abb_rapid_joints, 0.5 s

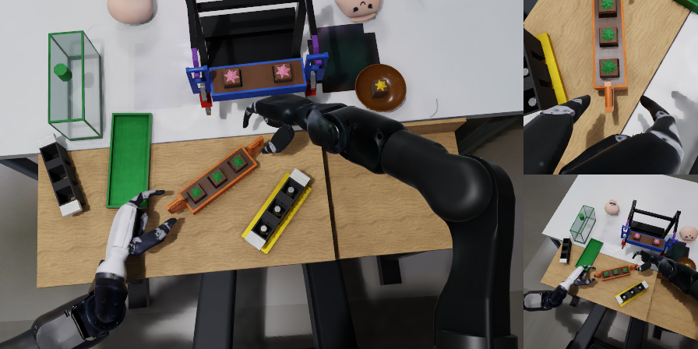R joints -92 -22 121 26 63 -3 1, 512 10 94, -31 40 -86, 85 53 -6, 54, tips -3 87 170, -5 158 186, -15 93 120, -33 96 122, -55 97 120. L joints -27 59 -67 -26 -40 13 52, 396 190 65, 30 -84 -45, 95 32 5, 48, tips -1 102 160, -1 173 167, 8 104 106, 27 105 107, 46 109 109. Camera 223 20 1014, 23 -2 -97, -7 -100 0
T_ROB_R: MoveAbsJ [-92.4,-21.5,121.4,25.9,63.4,-3.2,0.5], vmax, fine, tool0;
T_ROB_R: g_MoveTo 53.7;
T_ROB_R: Set_thumb [-3.4,87.5,170.3];
T_ROB_R: Set_index [-5.3,158.0,186.0];
T_ROB_R: Set_middle [-15.5,92.9,119.9];
T_ROB_R: Set_ring [-33.3,95.6,122.2];
T_ROB_R: Set_little [-54.7,96.6,119.5];
T_ROB_L: MoveAbsJ [-26.7,59.4,-67.0,-25.7,-39.9,13.0,51.6], vmax, fine, tool0;
T_ROB_L: g_MoveTo 47.5;
T_ROB_L: Set_thumb [-1.3,102.4,160.4];
T_ROB_L: Set_index [-1.0,173.1,166.9];
T_ROB_L: Set_middle [8.4,103.6,106.1];
T_ROB_L: Set_ring [27.1,104.8,106.8];
T_ROB_L: Set_little [45.7,109.1,109.4];

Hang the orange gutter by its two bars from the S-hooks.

T_ROB_R: MoveAbsJ [-89.7,-19.7,121.9,29.2,62.5,-4.4,0.8], vmax, fine, tool0;
T_ROB_R: g_MoveTo 60.2;
T_ROB_R: Set_thumb [-3.5,88.3,170.1];
T_ROB_R: Set_index [-5.3,157.7,186.0];
T_ROB_R: Set_middle [-15.5,93.0,119.8];
T_ROB_L: MoveAbsJ [-28.2,59.8,-70.5,-25.4,-40.4,10.8,53.5], vmax, fine, tool0;
T_ROB_L: g_MoveTo 46.4;
